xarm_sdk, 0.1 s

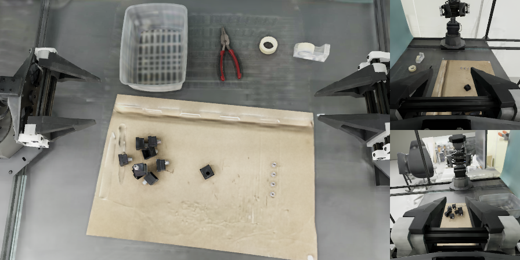R -10 -184 311, -3 100 4, 99 4 -10, 28. L -1 176 280, 0 -99 -11, -100 0 3, 64. Camera -168 -18 788, 24 5 -97, 4 -100 -4
right.set_servo_cartesian([-10.1, -184.5, 311.5, -68.6, -83.6, -19.3])
right.set_gripper_position(377)
left.set_servo_cartesian([-1.2, 176.3, 280.3, 162.9, -83.5, -72.8])
left.set_gripper_position(850)

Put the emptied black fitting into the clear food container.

right.set_servo_cartesian([-22.6, -167.6, 272.0, -118.8, -61.6, 29.4])
right.set_gripper_position(370)
left.set_servo_cartesian([-15.6, 157.4, 246.1, 176.8, -70.5, -89.4])
